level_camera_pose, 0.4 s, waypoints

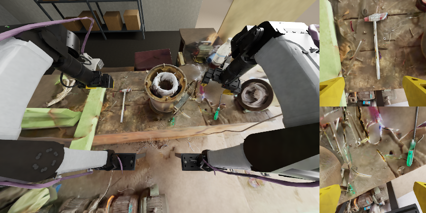R 263 357 273, 2 99 17, 91 5 -41, 94. L -285 342 278, 1 97 26, 100 -2 1, 75. Camera 575, -1 90 44, 100 2 0
R566589318502599517591505459094 L429586320501597526600498501075

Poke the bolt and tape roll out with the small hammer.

R565600327496600502574504433094 L430598330501599514600499504063
